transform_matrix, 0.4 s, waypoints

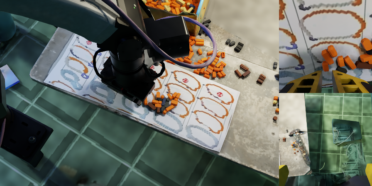R 279 -354 316, 50 1 -87, 0 -100 -1, 94. L 175 98 26, 1 -2 -100, -8 -100 1, 12. Camera -101 -71 717, 37 20 -91, 47 -88 0
right matrix: 0.868 -0.004 0.496 0.279 -0.008 -1.000 0.006 -0.354 0.496 -0.009 -0.868 0.316; gripper: 0.094
left matrix: 0.997 -0.078 0.009 0.175 -0.078 -0.997 -0.016 0.098 0.010 0.015 -1.000 0.026; gripper: 0.012

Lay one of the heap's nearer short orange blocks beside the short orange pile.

left matrix: 0.999 -0.048 -0.007 0.175 -0.048 -0.999 0.011 0.100 -0.007 -0.011 -1.000 0.017
